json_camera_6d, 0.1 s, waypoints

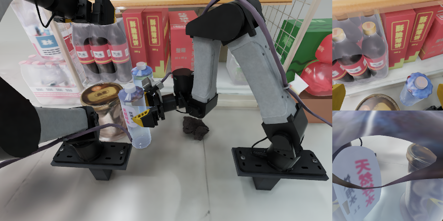R -100 0 561, -97 23 -6, -20 -63 75, 76. L -198 -256 465, 27 -19 94, 96 16 -24, 94. Camera 410, -4 -75 -67
{"right": {"position": [-0.100, 0.000, 0.561], "rotation": [-0.133, -0.738, -0.661, -0.201, -0.633, 0.747], "gripper": 0.076}, "left": {"position": [-0.198, -0.256, 0.465], "rotation": [0.110, -0.969, -0.222, 0.956, 0.165, -0.244], "gripper": 0.094}}

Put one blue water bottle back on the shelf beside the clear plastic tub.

{"right": {"position": [-0.091, -0.030, 0.534], "rotation": [-0.144, -0.742, -0.655, -0.198, -0.627, 0.753], "gripper": 0.036}, "left": {"position": [-0.198, -0.256, 0.465], "rotation": [0.109, -0.969, -0.221, 0.958, 0.161, -0.237], "gripper": 0.094}}
